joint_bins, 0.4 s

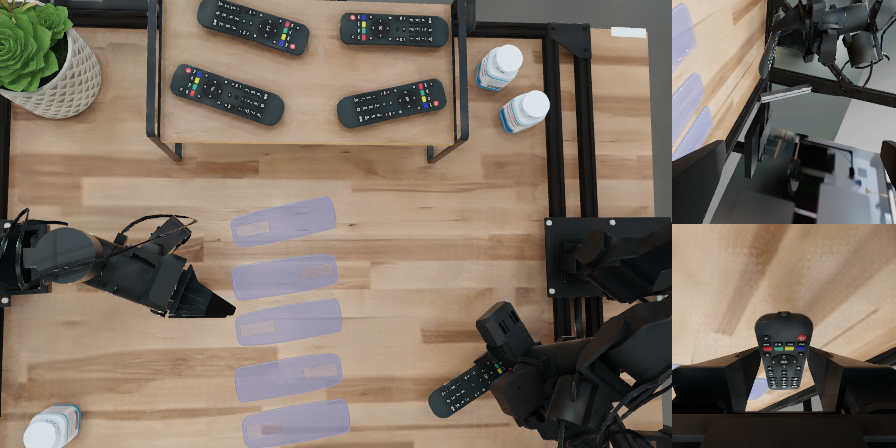R joints 52 60 25 -28 10 19, -163 -291 60, -24 42 -88, -87 -50 0, 42. L joints 4 85 17 59 26 -97, -56 87 160, -38 -91 -15, 12 -21 97, 80. Camera -1 3 851, 8 -9 -99, -1 -100 9

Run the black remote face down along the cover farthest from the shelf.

128 128 128 128 128 128 0 125 153 133 157 134 96 255
